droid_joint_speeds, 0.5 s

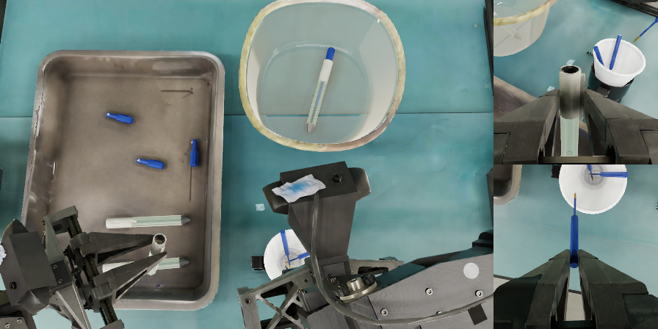R joints 24 11 -9 -10 86 103, -137 -65 229, 14 11 -98, 21 -97 -8, 5. L joints -45 -3 49 90 63 -139, -89 105 177, 41 -85 -33, -88 -46 11, 17. Camera -157 -4 812, 26 0 -97, 1 -100 0

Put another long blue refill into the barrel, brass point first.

[-0.41, 0.04, -0.23, 0.47, -0.10, 0.00, 1.00, 0.00, 0.00, 0.00, 0.00, 0.00, 0.00, 1.00]
